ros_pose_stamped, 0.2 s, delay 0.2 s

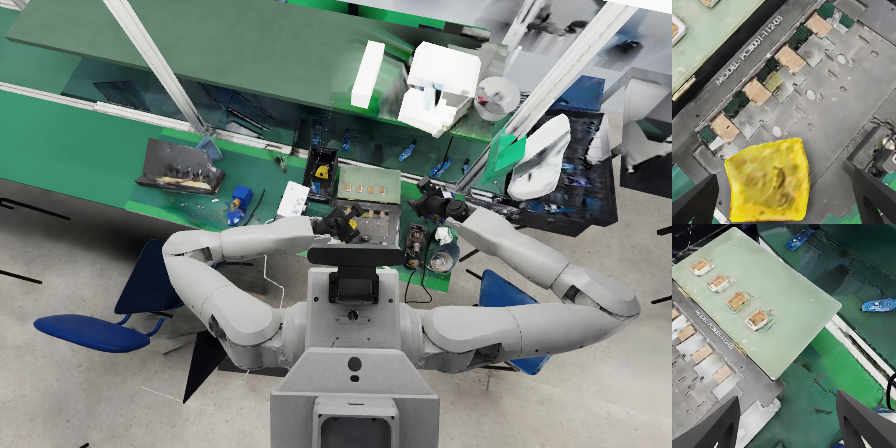R 484 -248 249, 55 46 -70, 65 -76 0, 60. L 408 -11 168, 37 -43 -82, -80 -59 -5, 82. Camera 8 28 1436, 30 1 -95, 1 -100 -1
right_pose: {position: {x: 0.4836, y: -0.2478, z: 0.2487}, orientation: {x: -0.865, y: -0.317, z: -0.367, w: 0.134}}
right_gripper: {position: 0.0600}
left_pose: {position: {x: 0.4076, y: -0.0110, z: 0.1676}, orientation: {x: 0.849, y: -0.437, z: 0.275, w: 0.110}}
left_gripper: {position: 0.0820}

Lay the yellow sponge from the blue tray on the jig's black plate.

right_pose: {position: {x: 0.4838, y: -0.2479, z: 0.2487}, orientation: {x: -0.865, y: -0.317, z: -0.367, w: 0.133}}
right_gripper: {position: 0.0598}
left_pose: {position: {x: 0.3685, y: -0.0338, z: 0.1763}, orientation: {x: 0.775, y: -0.559, z: 0.257, w: 0.141}}
left_gripper: {position: 0.0690}
